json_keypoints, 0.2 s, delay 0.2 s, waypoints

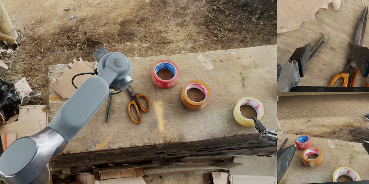R 417 -322 275, 92 26 -28, 27 -96 -1, 101. L 649 111 47, 25 5 -97, 43 -90 7, 60. Camera 112 93 1192, 41 -6 -91, -14 -99 0
{"right": {"points": [306.4, -353.8, 308.8, 400.7, -263.7, 276.0, 433.8, -380.5, 274.9]}, "left": {"points": [618.6, 105.0, 163.4, 665.8, 75.2, 50.1, 631.6, 146.8, 44.8]}}

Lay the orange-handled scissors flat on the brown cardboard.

{"left": {"points": [617.4, 76.6, 164.0, 659.7, 52.8, 49.3, 635.4, 114.6, 46.8]}}
